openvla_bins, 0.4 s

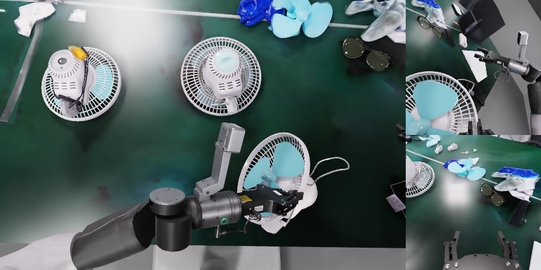R 450 -24 707, -27 -58 77, 93 -36 5, 70. L 182 119 664, 91 -6 40, 40 25 -88, 8. Camera 851, -4 -28 -96

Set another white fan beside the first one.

128 128 128 128 128 128 255 113 120 130 120 123 125 0
